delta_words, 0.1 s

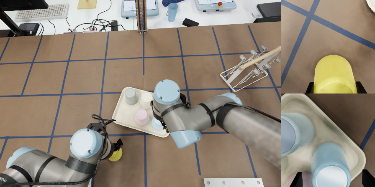R 55 720 189, 0 100 0, 47 -1 -88, 88. L -169 727 48, 0 100 0, 88 0 47, 61. Camera 795, -5 91 42, 100 5 0

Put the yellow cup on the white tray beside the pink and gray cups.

R right 23 up 47 away 1 tipaway 0 close 1 L right 8 up 47 away 31 tipaway 0 close 40
